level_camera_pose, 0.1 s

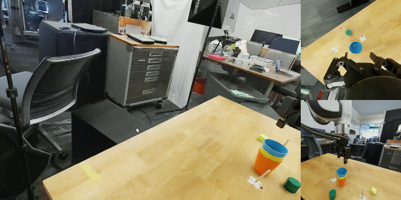R 505 253 488, 0 100 0, -96 0 -30, 87. Camera 460, 8 44 90, 98 -18 0
R626563372500600500404500470087

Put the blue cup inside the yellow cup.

R626562372500600500404500471088
